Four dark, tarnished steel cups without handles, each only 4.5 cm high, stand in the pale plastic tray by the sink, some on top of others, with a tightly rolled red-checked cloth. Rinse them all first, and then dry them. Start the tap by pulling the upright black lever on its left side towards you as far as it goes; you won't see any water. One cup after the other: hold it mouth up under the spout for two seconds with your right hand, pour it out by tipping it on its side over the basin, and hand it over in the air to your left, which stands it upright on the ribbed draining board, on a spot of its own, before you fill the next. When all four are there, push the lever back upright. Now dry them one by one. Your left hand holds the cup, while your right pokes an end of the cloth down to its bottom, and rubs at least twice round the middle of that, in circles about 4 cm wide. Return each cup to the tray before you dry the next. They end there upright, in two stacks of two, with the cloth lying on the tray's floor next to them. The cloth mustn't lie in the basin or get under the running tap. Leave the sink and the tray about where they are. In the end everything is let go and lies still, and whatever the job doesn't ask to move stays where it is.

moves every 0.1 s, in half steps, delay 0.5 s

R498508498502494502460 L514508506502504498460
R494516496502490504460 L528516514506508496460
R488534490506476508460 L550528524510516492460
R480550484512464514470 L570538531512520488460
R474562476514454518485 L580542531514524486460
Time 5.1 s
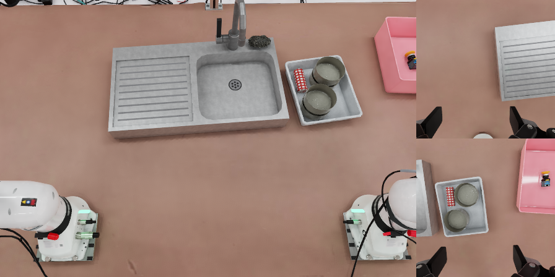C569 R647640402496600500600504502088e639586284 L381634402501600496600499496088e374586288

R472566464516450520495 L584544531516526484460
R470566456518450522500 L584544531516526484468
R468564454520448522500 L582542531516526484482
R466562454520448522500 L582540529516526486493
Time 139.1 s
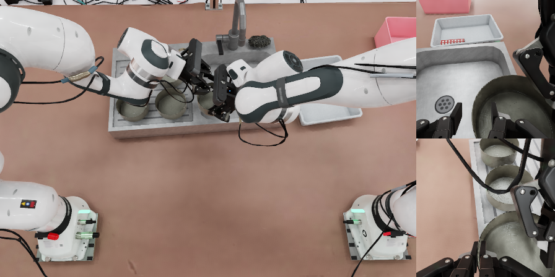C569 R498717360443582503507501600007e611597308 L506718387575566495494499400042e391605326

L498500498498500500491
L498500498498500500491
L498498498498500500491
hold
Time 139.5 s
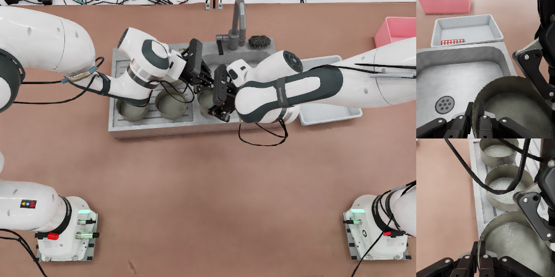C569 R498717360443582503507501600007e611597308 L506718387575566495494500400010e391605326

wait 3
R500500500500500500536
R500500500500500500536
R500500500500500500536
R502502500500500500523 L498500498498500500492
R502502498500500500511 L498500498498500500492
R504502498 L498500498498500500492
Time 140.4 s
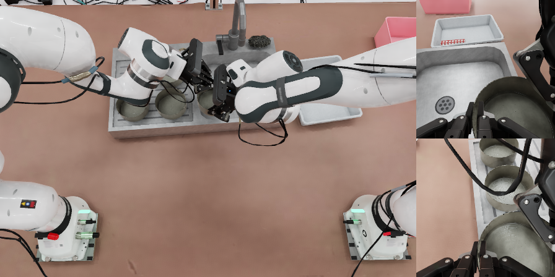C569 R498717360443582503507501600014e611598308 L506718387575566495494500400009e391605326

R504502498
R504502498
R504502498
R504502498
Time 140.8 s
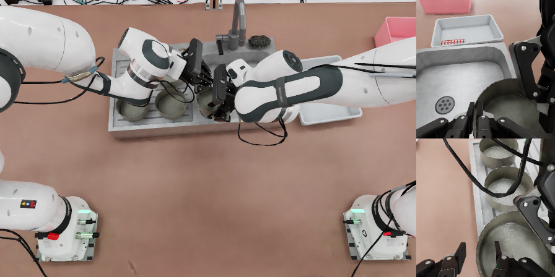C569 R498717360443582503507501600043e611598308 L506718387575566495494500400008e391605326

R504502498
R504502498
R512488498
R520472498
R532446496
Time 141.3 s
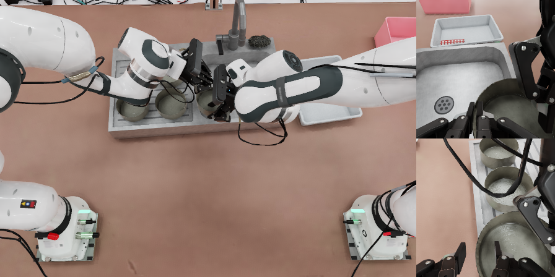C569 R498717360443582503507500600043e612597307 L506718386575565495494499400008e391605326

R546420494
R556402490
R574400493498506496500
R590408497496510492500
R578436495496512492500
R584466507490520490500 L484498506
R588492521486528486500 L468498514
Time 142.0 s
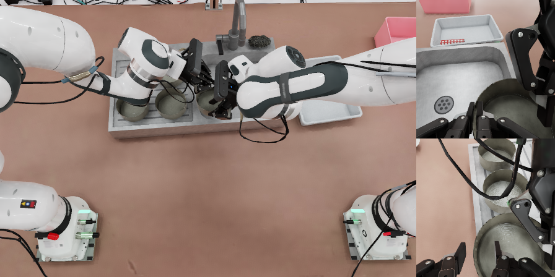C569 R500709362441581503507501600043e615594302 L506718386575565495494499400008e391605326

R596510535482534484500 L444496524
R602516545482536482500 L424496531
R602518547482536482500 L410492535
R602516547482536482500 L404490533504500502492
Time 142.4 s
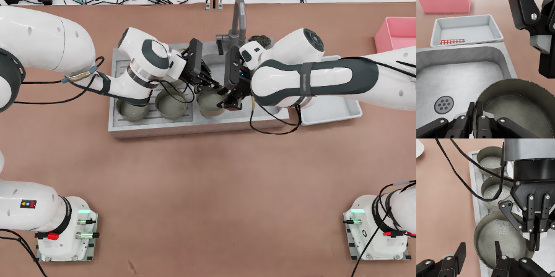C569 R507700363443582504510502599043e619590294 L506718387575565495494499400008e390605327

R598514545480538480500 L404486531
R598514543480538480500 L406484527506500502492
R594514543480538482500 L408484525506502502492
R592514545482538482500 L408484525506502502492
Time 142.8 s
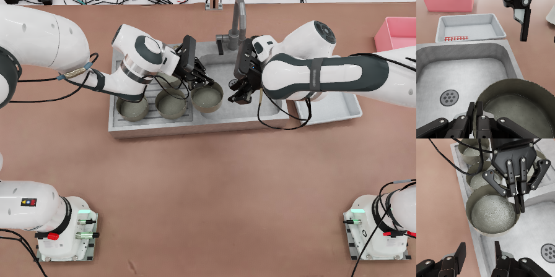C569 R519703370448585505526510596043e621589293 L498719392576565494495497400008e387605327

R590514547482536482500 L408484525506502502492
R588516549480536482500 L408484527506502502492
R584518553480538484500 L410484527506502502492
R580518557480538484500 L410484529506502502492
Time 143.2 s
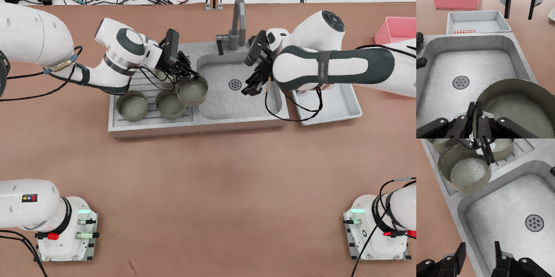C569 R531706378456590505544516589043e623589294 L485718398576565495496496400008e382603327

R579522559478538484500 L412484529506502502492
R579522559478538484500 L412484531506502502492
R577524561478538484500 L414482533506502502492
R579522563480538484500 L416480535506500500492
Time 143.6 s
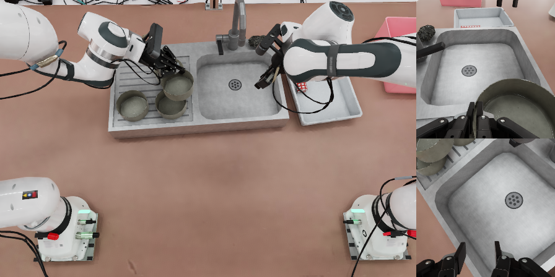C569 R546709386465594505562519576043e625590297 L470718405576565495497496400008e377602325

R579522561480536484500 L420478539506500500492
R579522561480536484500 L420478541506502500492
R579522561478538484500 L420478543506502500492
R579522561478538484500 L420478545506502498492
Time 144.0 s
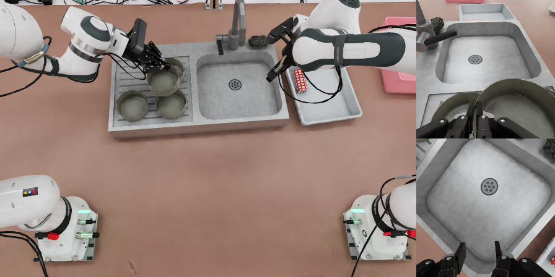C569 R556712393472596502574521564043e626591301 L458718409575566495497496400008e374601325

R581522563480538484500 L422482545506502498492
R581522563480538482500 L424488547506502498492
R583522563480538482500 L436512543506502498492
R581522563480538482500 L450536540506502498492
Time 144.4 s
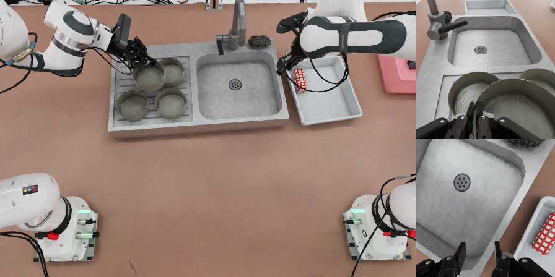C569 R569716402478598497586521546043e627594309 L443717415575566496498496400008e370601325

R581526563480538482500 L476556530506502496492
R579530561480536482500 L496568524506504494492
R558524545486526486500 L506552522506504496492
R544534538488520488500 L510546526508502496492
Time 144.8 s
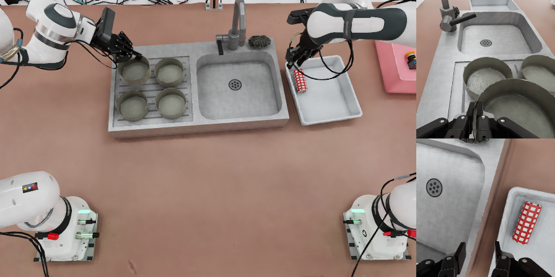C569 R579719409483598491593519531043e629598316 L431716419574567497499496400008e367602325

R534538528492516488500 L508536528508500498492
R528530520492514488500 L508524526508500498492
R524532514494510490512 L508526524508500500492
R520528512496508490512 L508526524508500500492
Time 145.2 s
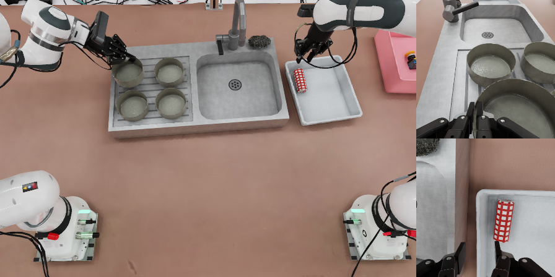C569 R589723417487598485598515514043e629602323 L427724419575566495498495400008e364605329

R518520510498506492511 L508524524508502500492
R516520510498506492500 L510524522508502498492
R514518510500506492500 L510524522508502500492
R514518510500506492500 L508524522508500500492
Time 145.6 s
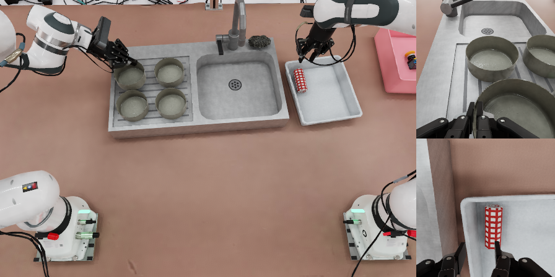C569 R592729419488598482599514508050e630607329 L427729420575566495498495400008e363608332

R512514510502504492500 L508520522508500500492
R512514510502504492500 L508514522508500500492
R512516510502504492500 L510508522508500500492
R512516510502504492500 L510508522508500500492
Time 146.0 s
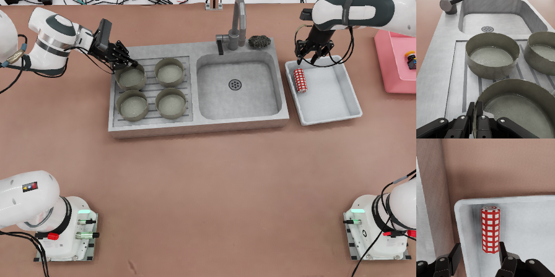C569 R593732419488597481599514507055e630608331 L427731420575566495498495400008e363609333

R512514510502504492500 L510508522508502500492
R512508508502504492500 L510508522508502500492
R512504508502504492500 L510508522508502500492
R512500508502504492500 L510508522508500500492
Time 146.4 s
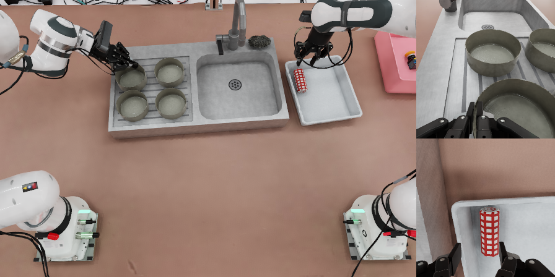C569 R593735419488597481599514506055e630609332 L427733420575566495498495400008e363610334

R512500508502504492500 L508508520508500500492
R512500508500504492500 L508508518508500500492
R510498506500502494500 L506508516506500500492
R506498506 L506508514
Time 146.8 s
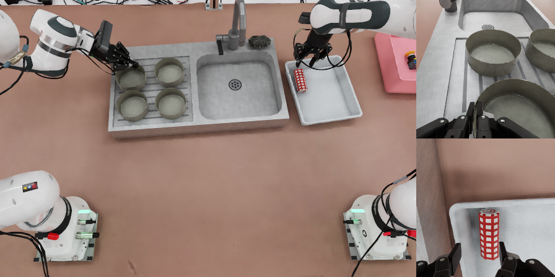C569 R593736420488597481599514506055e630610332 L427733420575566495498495400008e363610334

R504500504 L506508514
R504500502 L506508514
L506508514
L506508514
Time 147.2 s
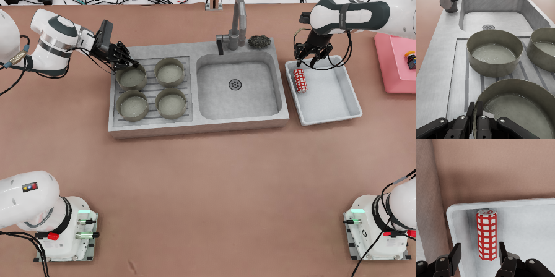C569 R594736420489598482599512505055e629610332 L427733421575566496497497400008e363611334

L506508512
L504508510
L502508506
L502508504
L500508502
L500508502
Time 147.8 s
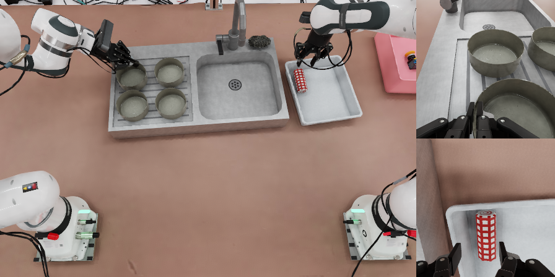C569 R594736420490598482599512505055e629610332 L428733422575566496497498400008e363611335

L500508502
L500508502
L500508502
R500512500 L500508502500498498535
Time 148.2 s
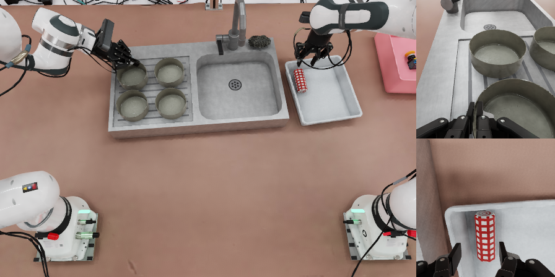C569 R594736421490598482599511505055e629611333 L428733422575566497497498400008e363611335

R498526502 L500508502500498498535
R498540502 L500508502500498498535
R498550504 L502502502500498498523
R496550508 L494478502500498498511
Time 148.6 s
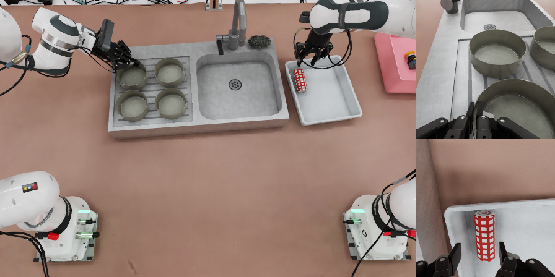C569 R594736421491598481599510505055e629611333 L428733422575566497497499400008e363611335

R496548510 L486456504
R498538510 L472428502
R498530510 L462404496
R498522508 L456390488
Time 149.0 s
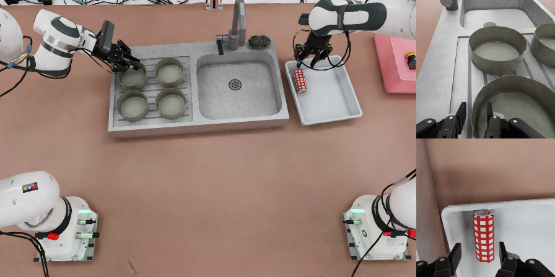C569 R594740420491598480599510505055e629612334 L428735422575566497497498400043e363612336

R498522508 L488396480498498498460
R498524508 L522410472496496498460
R498528508 L562440465496494498460
R498530508 L588464459494492498474
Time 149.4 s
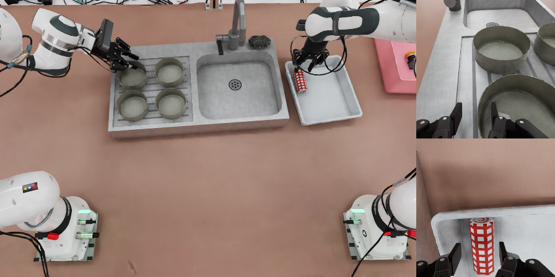C569 R594747420491597480599510505055e628615337 L426732425575566498497500400042e363611335

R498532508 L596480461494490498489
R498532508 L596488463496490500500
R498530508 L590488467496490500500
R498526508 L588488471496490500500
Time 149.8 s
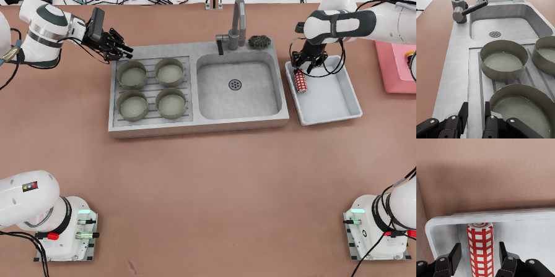C569 R594750420491598480599510504055e628617338 L426721427577564500498501400011e364608331

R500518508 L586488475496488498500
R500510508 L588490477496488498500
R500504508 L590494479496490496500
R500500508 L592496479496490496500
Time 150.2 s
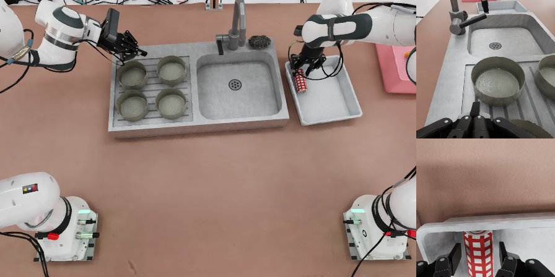C569 R594754420491598480599510504055e627619340 L442721424578563501501501400000e368607331

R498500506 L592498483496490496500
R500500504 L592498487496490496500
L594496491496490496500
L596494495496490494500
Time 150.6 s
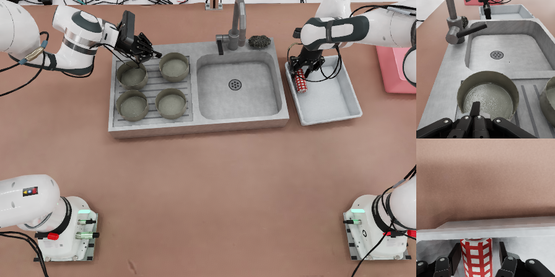C569 R594756420491597480599510504055e627620341 L456721422578562505505501400000e373607331

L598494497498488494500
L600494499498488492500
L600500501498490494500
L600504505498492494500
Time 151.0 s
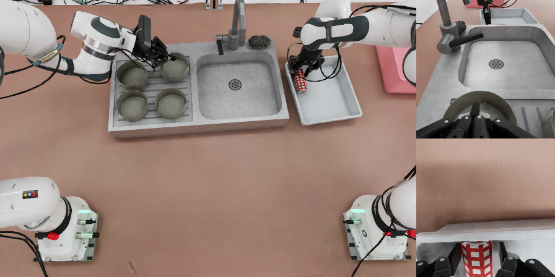C569 R594756421491598481599510504055e627620341 L470722419578562507508500400000e377608333

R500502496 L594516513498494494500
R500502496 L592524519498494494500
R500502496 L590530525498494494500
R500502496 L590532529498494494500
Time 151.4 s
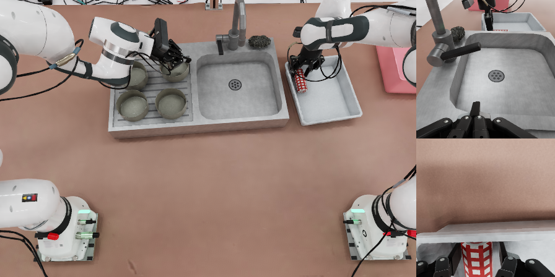C569 R594756421491598481599510505055e627620341 L484723418579560510513500401000e383612336

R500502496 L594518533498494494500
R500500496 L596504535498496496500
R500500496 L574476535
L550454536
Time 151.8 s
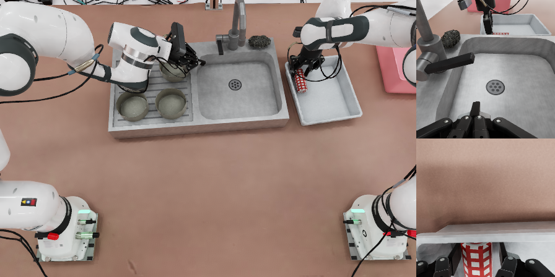C569 R594756421491598481599510505055e627620341 L497728418579560511513500401000e389619340

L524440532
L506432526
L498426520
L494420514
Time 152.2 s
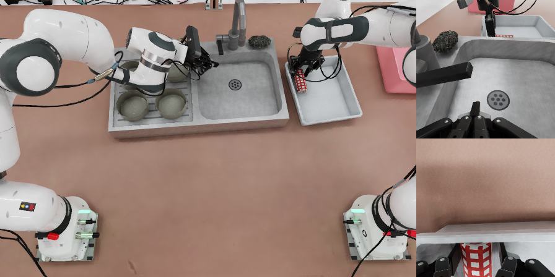C569 R594757421491598481599510505055e627620341 L510733421580559511515499401000e395627344

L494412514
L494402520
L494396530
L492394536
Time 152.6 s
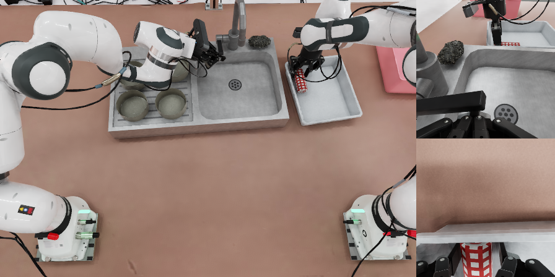C569 R594757421491598481599510505055e627620341 L514728426580558513517500401000e399628343

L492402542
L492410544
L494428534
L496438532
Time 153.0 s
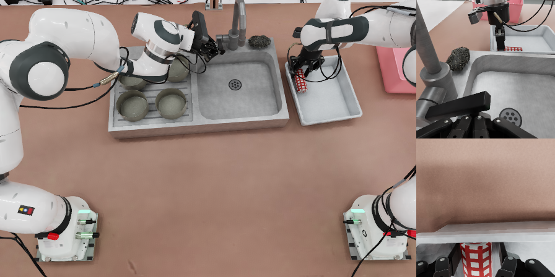C569 R594757421491598481599510505055e627620341 L513722429580559513516499401000e399626343

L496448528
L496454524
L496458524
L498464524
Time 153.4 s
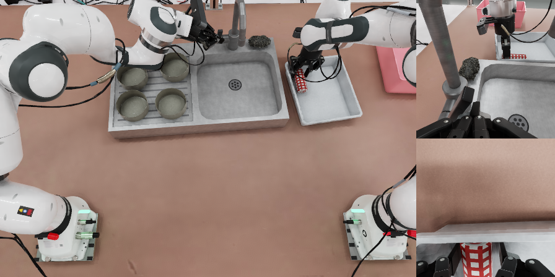C569 R594757421491598481599510505055e627620341 L512713436580558513516499401000e399625342

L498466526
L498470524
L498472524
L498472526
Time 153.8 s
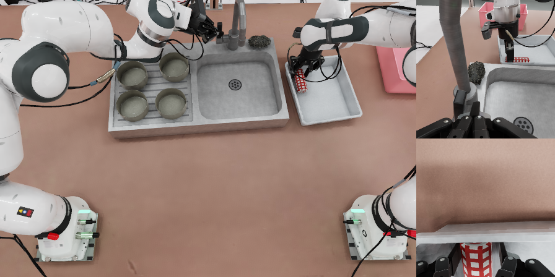C569 R594757421491598481599510505055e627620341 L511710439580558513516500401000e400625342

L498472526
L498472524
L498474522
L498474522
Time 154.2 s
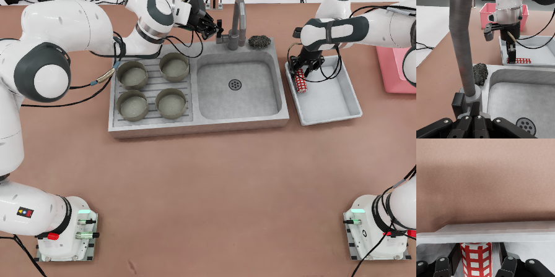C569 R594757421491598481599510505055e627620341 L511709441580558512515500401000e400626342

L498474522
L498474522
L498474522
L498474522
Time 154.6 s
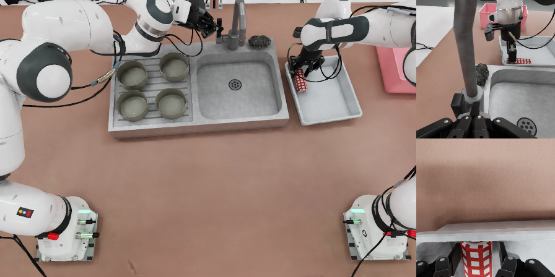C569 R594756421491598481599510505055e627620340 L511709442580559511514499401000e400626342

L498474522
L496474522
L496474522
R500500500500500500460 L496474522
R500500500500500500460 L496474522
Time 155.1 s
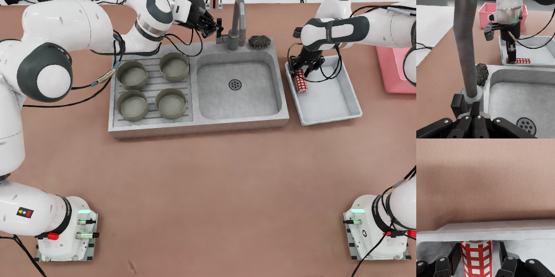C569 R594756421491598481599511505055e627620340 L511709442580559510514498401000e400627342

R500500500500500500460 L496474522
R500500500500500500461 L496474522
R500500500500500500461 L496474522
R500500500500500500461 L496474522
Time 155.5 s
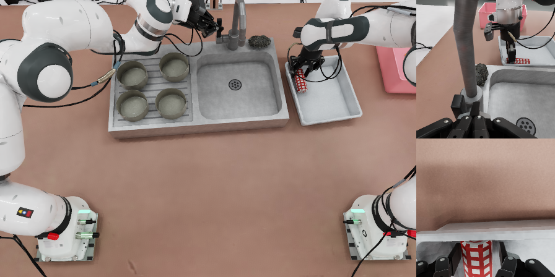C569 R594756421491598481599511505053e627620340 L511709442580559510514498401000e400627342

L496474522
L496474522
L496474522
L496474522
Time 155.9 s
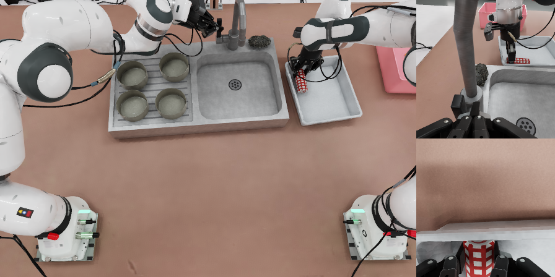C569 R594756421491598481599511505039e627620340 L511709442580559510514498401000e400627342

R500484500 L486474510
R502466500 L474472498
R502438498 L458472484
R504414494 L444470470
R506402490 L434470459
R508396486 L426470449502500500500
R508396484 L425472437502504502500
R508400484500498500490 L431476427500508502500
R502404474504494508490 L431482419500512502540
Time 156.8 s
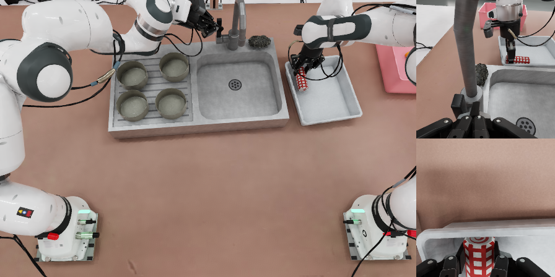C569 R594751422490598482599511505039e627617338 L510708442580559511514498401000e399625342

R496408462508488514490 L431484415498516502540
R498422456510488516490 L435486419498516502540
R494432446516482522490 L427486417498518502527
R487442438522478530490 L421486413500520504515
